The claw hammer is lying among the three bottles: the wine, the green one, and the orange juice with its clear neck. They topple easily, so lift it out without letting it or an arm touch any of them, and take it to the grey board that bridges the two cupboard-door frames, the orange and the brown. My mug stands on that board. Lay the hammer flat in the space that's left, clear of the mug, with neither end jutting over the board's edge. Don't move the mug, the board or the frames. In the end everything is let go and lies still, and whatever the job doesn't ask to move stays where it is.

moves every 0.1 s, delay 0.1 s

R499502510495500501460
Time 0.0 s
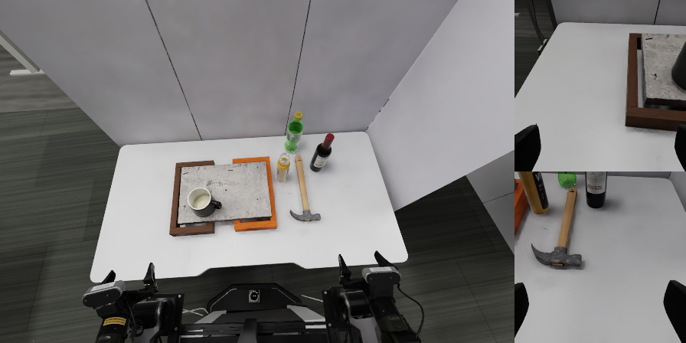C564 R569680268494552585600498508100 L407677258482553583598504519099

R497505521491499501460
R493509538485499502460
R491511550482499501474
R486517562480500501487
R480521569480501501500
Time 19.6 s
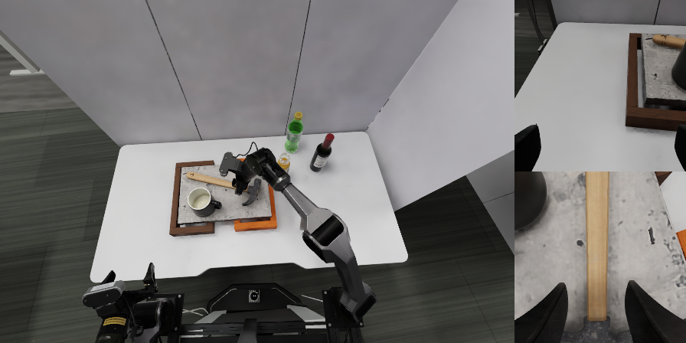C564 R475695334462591512526498596042 L407677258482553583598504519099

done
